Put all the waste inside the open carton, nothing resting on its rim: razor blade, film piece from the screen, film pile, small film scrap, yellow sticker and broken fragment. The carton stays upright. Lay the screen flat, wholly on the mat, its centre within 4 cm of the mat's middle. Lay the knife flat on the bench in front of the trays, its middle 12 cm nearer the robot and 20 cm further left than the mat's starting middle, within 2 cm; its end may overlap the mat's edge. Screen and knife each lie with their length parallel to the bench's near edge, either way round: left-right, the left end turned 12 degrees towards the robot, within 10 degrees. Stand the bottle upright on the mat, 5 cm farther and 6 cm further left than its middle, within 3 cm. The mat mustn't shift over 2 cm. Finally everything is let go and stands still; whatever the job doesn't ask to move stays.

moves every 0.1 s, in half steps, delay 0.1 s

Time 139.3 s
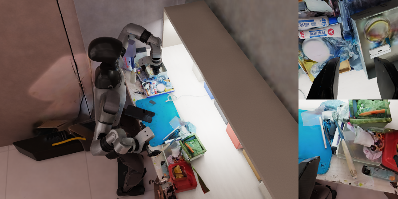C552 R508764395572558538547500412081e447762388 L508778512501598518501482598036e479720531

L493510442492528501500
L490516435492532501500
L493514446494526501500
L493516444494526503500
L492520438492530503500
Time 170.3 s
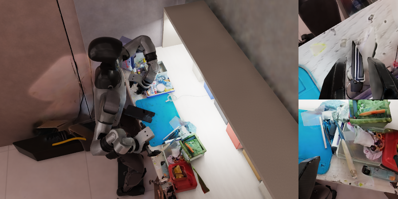C552 R508764395572558538547500412081e447762388 L484799497462590519526491596021e494731522

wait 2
L500502502500500498479
L500504502500500498479
L500502504502500500490
L500502504502502500491
L500502504502500500491
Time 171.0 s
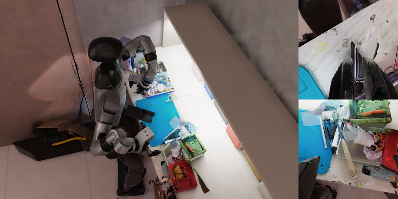C552 R508764395572558538547500412081e447762388 L484799497462591518526492596010e494731522

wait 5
L488500499
L478496496
L467482493
L459468490
L469428491
L475396492
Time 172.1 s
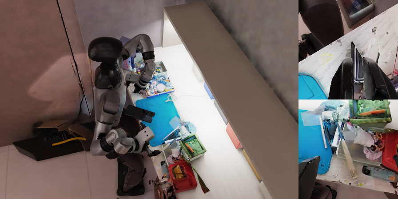C552 R508764395572558538547500412081e447762388 L480795496464591520526490596010e491728524

L499390510498488500491
L512404525496478500491
L530442541494466499491
L541470548496462498491
L547490552498460496491
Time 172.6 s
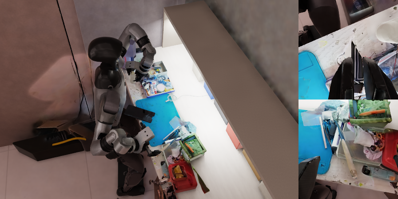C552 R508764395572558538547500412081e447762388 L483777501465593513510490599010e480718530

L553496553497458492491
L555498553499458492491
L555498555499458492491
L557496555501456490491
L557496555501456490490
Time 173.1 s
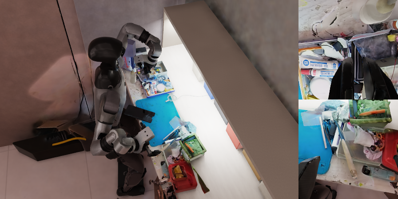C552 R508764395572558538547500412081e447762388 L495776514468595504478489597010e476719532

L557500555501456490491
L555502551501458490491e523498488
L541500534499470490491e519492488
L529514525499478492490
L518526518500484496491
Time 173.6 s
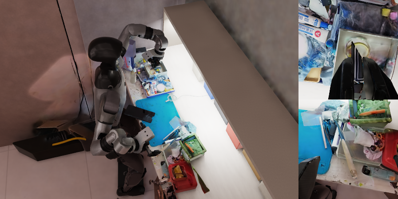C552 R508764395572558538547500412081e447762388 L505777524474597497450490586010e480720531

L520530518502488496491
L520522516502490496491
L519518510499492494491
L517512508499492494491
L515510507501494494491
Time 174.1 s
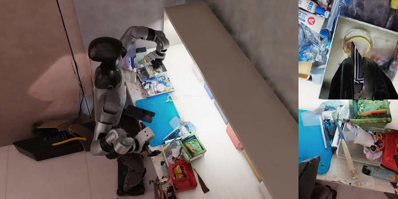C552 R508764395572558538547500412081e447762388 L507783527475597496444489582010e482723530

L511510505
L508512503
L508514501
L508508501
L506502501
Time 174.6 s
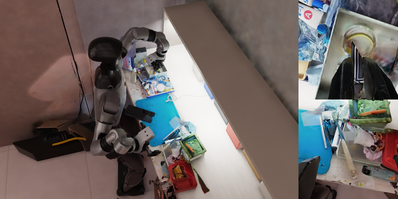C552 R508764395572558538547500412081e447762388 L508786528476597496443489581010e483724530

L506498499
L506498499
L506498499
L506496499
L504498500
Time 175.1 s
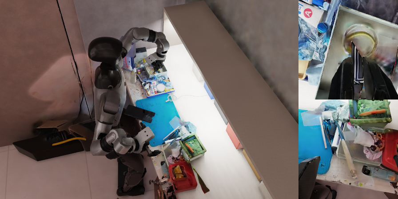C552 R508764395572558538547500412081e447762388 L509787528477597496443489581010e483725530

hold
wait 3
L500498500500500500514
L500498502500500500513
L500500500500500500510
hold
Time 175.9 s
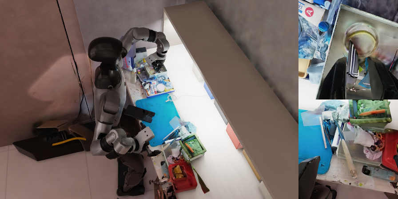C552 R508764395572558538547500412081e447762388 L509786528477597496443490581022e483724530

hold
hold
L499474492500502500500
L497448486500506500500
L488448459498514498500
L480468436498524498500
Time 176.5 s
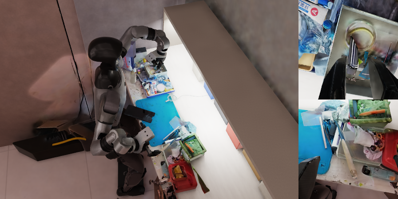C552 R508764395572558538547500412081e447762388 L510781527479598498445490583022e482722530

L477482426500528498500
L477494424504532498500
L480498419502532496500
L483502423502530496500
L485504423499530494500
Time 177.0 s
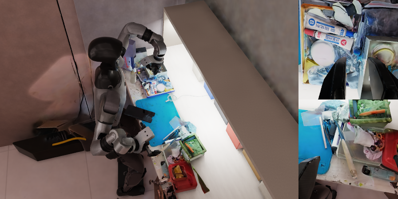C552 R508764395572558538547500412081e447762388 L505777511481598501463492592022e479717530

L485506421499532494500
L485506425499530494500
L485508423499530492500
L483512421499530492500e536506475
L485512425499530492500e538510472
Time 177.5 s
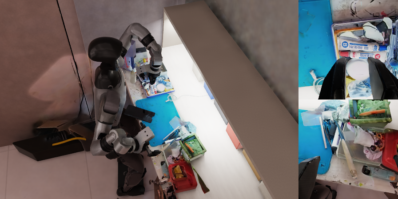C552 R508764395572558538547500412081e447762388 L502778495486599505484493598022e485715525

L487514423497530492500
L489514423497532490500
L485516427495528492500
L483520427495528492500
L485522425495528492500
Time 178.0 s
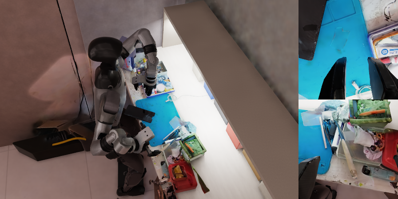C552 R508764395572558538547500412081e447762388 L499782478493599507508493599022e495716515

L485522427495528494500e539532444
L488518437493524495500e530534455
L495514446493518495500
L498510454495516492500
L497510464498512496500
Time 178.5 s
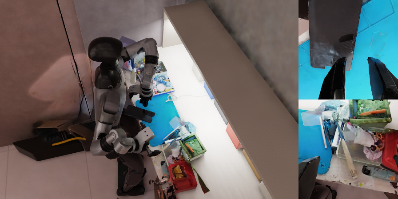C552 R508764395572558538547500412081e447762388 L495787465497600506527496596022e502721504

L497508470496510496500
L498506476496508498500
L496504478496508498500
L496504482498506500500
L494504482498506500500
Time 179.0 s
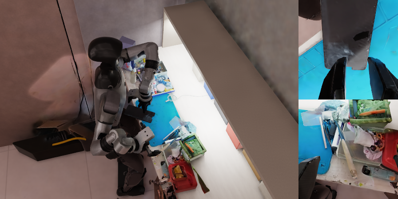C552 R508764395572558538547500412081e447762388 L495788459500600505534496594022e503723498

L496504482498506500500
L494504482498508498500
L497502488
L497500492
L500500496
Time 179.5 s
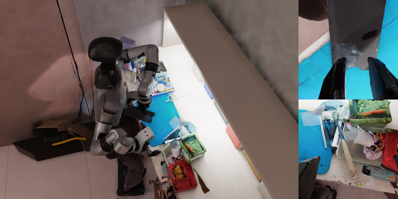C552 R508764395572558538547500412081e447762388 L494789457501600505537495593022e504723495

L498500496e503510506
L498500496
L498498496
hold
hold
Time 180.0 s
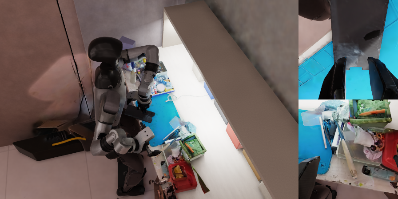C552 R508764395572558538547500412081e447762388 L494789456501600504538496593022e504724496

hold
hold
hold
hold
L500510502500500502540
L500518504500498502540
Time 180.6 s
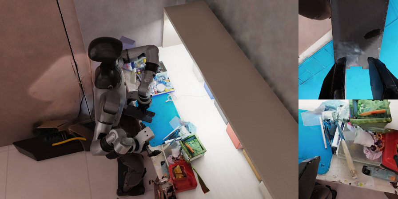C552 R508764395572558538547500412081e447762388 L494789456501600504538496593029e504725496

L502526504500498500540
L503528506500498500526
L502528504500500500514
L503528506
L502520504
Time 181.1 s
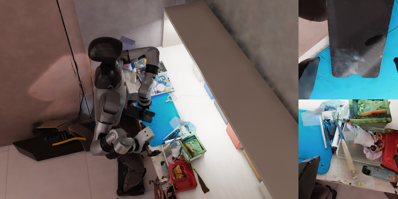C552 R508764395572558538547500412081e447762388 L494794457500600503537497593081e504728496

L502518504
L500516502
L500518502
L500520502
L500520502
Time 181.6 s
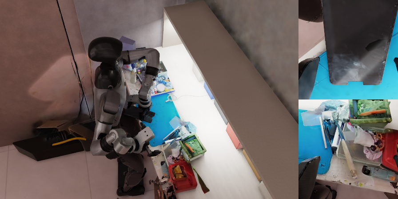C552 R508764395572558538547500412081e447762388 L495797457500600503537497593081e505730496

L500516502
L500510502
L500506502
L498506502
L498506504
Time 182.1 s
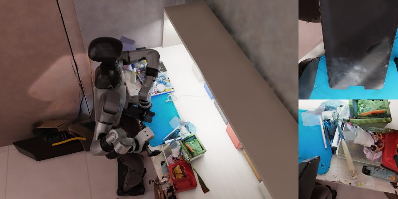C552 R508764395572558538547500412081e447762388 L495799457500600503538497593081e505731495

L498506504
L498506504
L498506504
L498506504
L498506504502500500477
L498506504502500500477
L498506504504500500486
L498506504502500500489
L498504504502500500489
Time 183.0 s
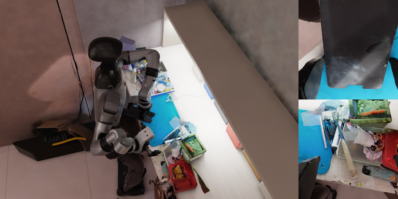C552 R508764395572558538547500412081e447762388 L495799457500600502538498593070e505731495

L496504504502500502489
L498504504
L498506504
L496504504
L496504504
L498490504
L498476504
L512468497502516500490
L517466484500532502490
L524476482500542502490
L528482479500544502490
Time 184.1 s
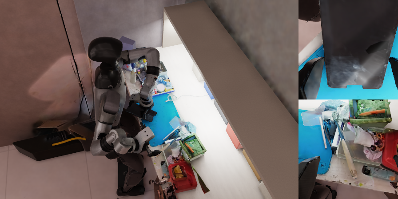C552 R508764395572558538547500412081e447762388 L497795456501600504547496588070e505728494

L532488481500546500490
L536490481500544500490e500508476
L537492483500544500490e500514476
L536494481498544500490
L539496482498546498490
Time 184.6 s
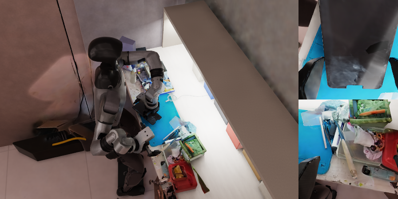C552 R508764395572558538547500412081e447762388 L504793452501600503574497568070e504729488

L539498482500544498490
L537500485500542498490
L535502487502538498490
L530500495502526498490
L526502498502520496490
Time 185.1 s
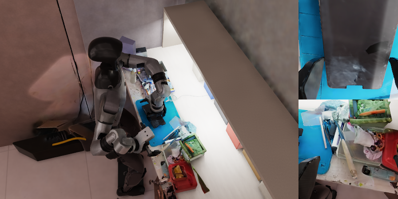C552 R508764395572558538547500412081e447762388 L510794448501600501591498541070e504733481

L520504498502516498490
L516506495502514498490e495482484
L514508497502510498490e497478486
L512512503502506496490
L504518504
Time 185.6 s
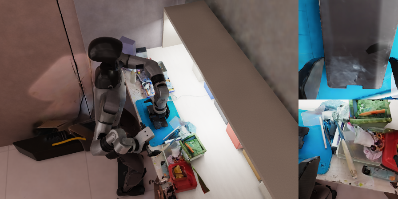C552 R508764395572558538547500412081e447762388 L513796446502600501595498531070e503733478

L504510502
L504506504
L504504502
L502504502e497488494
L502502504e497486494
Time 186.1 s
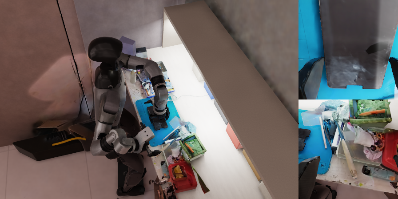C552 R508764395572558538547500412081e447762388 L514798446503600501596497529070e503733478

hold
hold
hold
hold
hold
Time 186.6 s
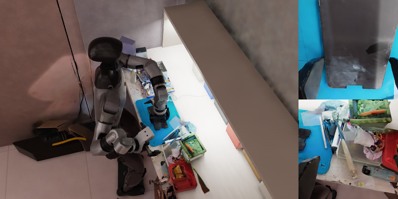C552 R508764395572558538547500412081e447762388 L514798447503600501596497529070e502732477

hold
hold
hold
L502500498500500500514
L502500500500500500512
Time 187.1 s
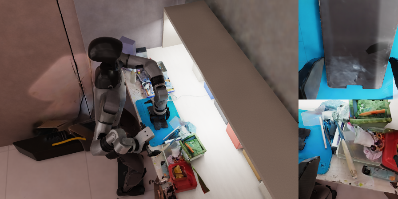C552 R508764395572558538547500412081e447762388 L514798447503600501595497530071e502732477

L502500500500500498509
hold
hold
L498500498
L492476505500500502500
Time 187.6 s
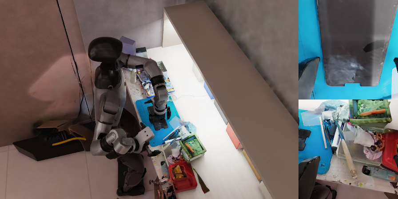C552 R508764395572558538547500412081e447762388 L514798447504600502595496530080e502731478

L489450511502500504500
L475442532511500505500
L463452552515500509500
L452460563517498512500
L466476543513500509500e493456515
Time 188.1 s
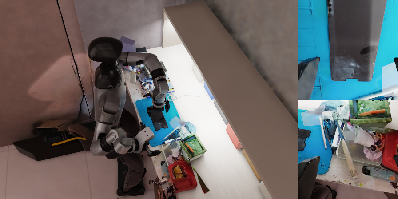C552 R508764395572558538547500412081e447762388 L511789453502600507595496531080e503724481

L462484548515500509500e491458511
L461488558519498508500
L453484575521496512500
L467490551515498509500
L467488553515498509500
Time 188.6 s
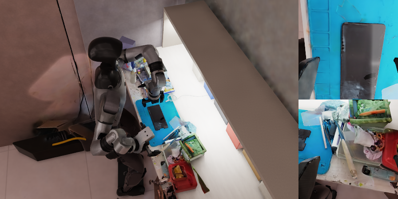C552 R508764395572558538547500412081e447762388 L503783466496598520595498531080e501715487

L463486560517498508500
L457480574521496508500
L467490551515496507500
L467490553517496508500
L466488561519496508500
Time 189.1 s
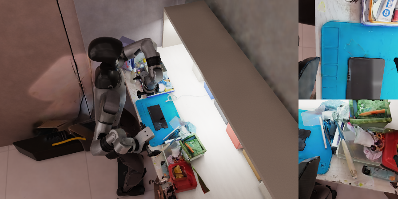C552 R508764395572558538547500412081e447762388 L496780477491595530595498533080e499709491

L459480576521496510500
L467488555515498509500
L465488556517498508500
L464488564519498510500
L457484576521496510500
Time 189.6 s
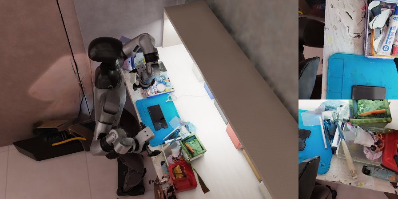C552 R508764395572558538547500412081e447762388 L490777488487591539594499534080e497706495

L467490557517498508500
L471492553517498508500
L474496549515498509500
L475496551515496507500
L478496544513498507500
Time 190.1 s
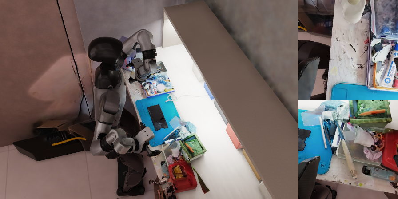C552 R508764395572558538547500412081e447762388 L484775500482586548594500535080e494704500

L483496538511500505500
L487496531510500503500
L489498529510500503500
L490498523508500503500
L490500523506500503500
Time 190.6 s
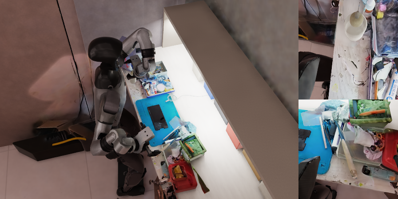C552 R508764395572558538547500412081e447762388 L481774505479582553593500536080e494704502

L492500523506500503500
L492500525508500503500e498498500
L494500519506500503500e499496494
L493500513
L495500509
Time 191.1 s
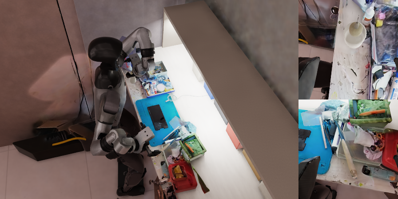C552 R508764395572558538547500412081e447762388 L480774508479581555593500536080e493703502

L497500508
L499500508
L499500508
L497500506
L496500504
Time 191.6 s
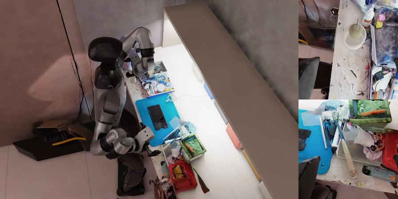C552 R508764395572558538547500412081e447762388 L480774509478581555593500536080e493703502

hold
hold
hold
hold
L497510508500500500474
L496518516500500500474
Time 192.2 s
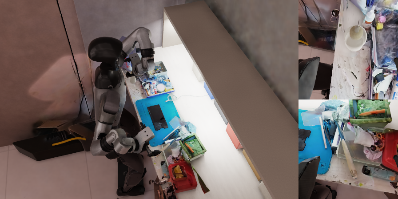C552 R508764395572558538547500412081e447762388 L480774509478580556593501536075e493704503

L492532525500500498484
L491538533
L494528523
L496524520e505530532
L498524518e505534534
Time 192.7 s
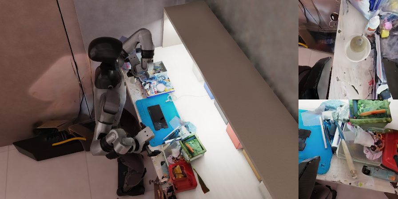C552 R508764395572558538547500412081e447762388 L478780515478580556593500536054e495709507

L495518514
L501514512
L501516512
L497516512
L497514510e498526524
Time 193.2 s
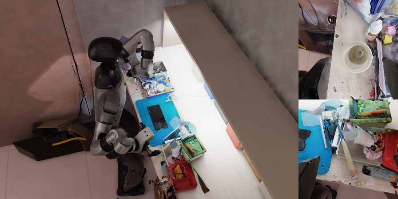C552 R508764395572558538547500412081e447762388 L477784518478580556593500537054e496714512

L497514508e496526526
L499512506
L498510504
L500506504
L500506502
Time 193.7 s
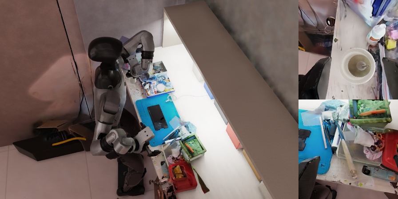C552 R508764395572558538547500412081e447762388 L475787520478579556593501536054e496719516

L502506502
L500504502e497512512
Le495510513
hold
L498498496
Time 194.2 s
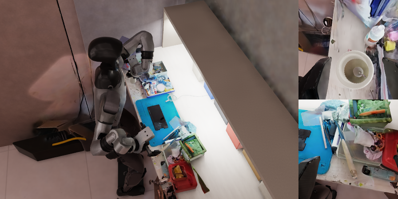C552 R508764395572558538547500412081e447762388 L476788521479580557594499535054e495720517

L498498496
L496498496
L498500496
hold
hold
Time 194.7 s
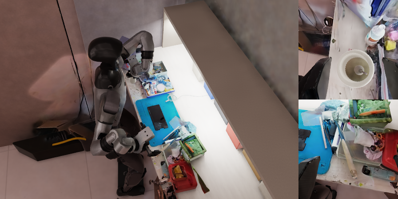C552 R508764395572558538547500412081e447762388 L476788521478580556593500536054e495720518

L500500500500500502475
L500500500500500500475
L500500500500500500486
L500500500500500500493
L500500500500500500493
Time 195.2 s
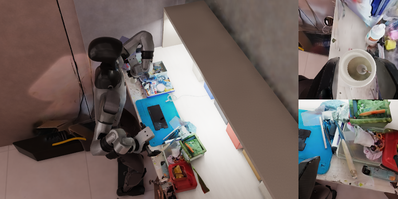C552 R508764395572558538547500412081e447762388 L476788521478580556593500536037e495720517

L500500500500500500493
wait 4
L501490490
L504478480
L509468463498486500490
L514468453496472500490
L519474450494460499490
L522480454492456499490
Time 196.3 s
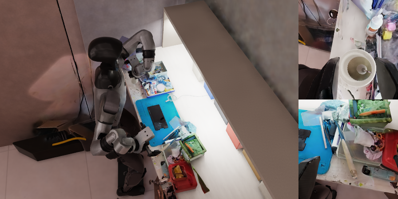C552 R508764395572558538547500412081e447762388 L479783514473581553588499547037e496715513

L522486458492452497490
L524488460494452497490
L525490464493452495490
L525492466495454494490
L525492468495452492490
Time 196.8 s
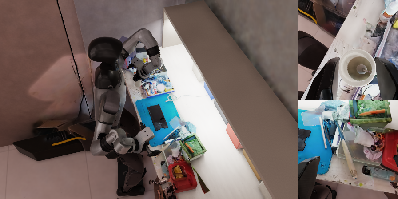C552 R508764395572558538547500412081e447762388 L483780506461583538570500572037e495712512

L525494468495452492490e497500506
L527494467495452492490e497502510
L527496467495452494490
L529496467497452494490
L531496469497452492490
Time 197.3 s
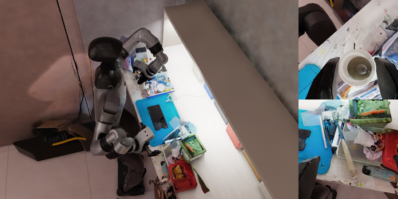C552 R508764395572558538547500412081e447762388 L488780499453586520538500593037e495712512

L533496467497452492490
L533496467497452492490e497506512
L535496467499450494490e498512516
L537496464497450494490
L539494464498452496490
